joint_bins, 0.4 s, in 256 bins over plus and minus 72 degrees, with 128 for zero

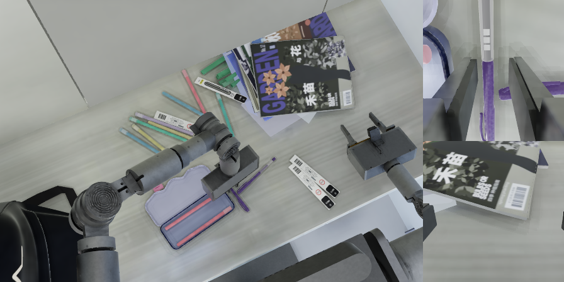R joints 60 -74 -77 -120 27 25 -7, 365 -417 77, 93 0 -38, 0 -100 1, 80. L joints 3 106 27 -61 74 -66 93, 356 -36 21, -8 -3 -100, 23 -97 1, 18. Camera 55 158 1535, 28 -12 -95, -40 -91 0

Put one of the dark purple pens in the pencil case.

128 128 128 128 128 128 128 255 130 128 126 129 130 127 129 8
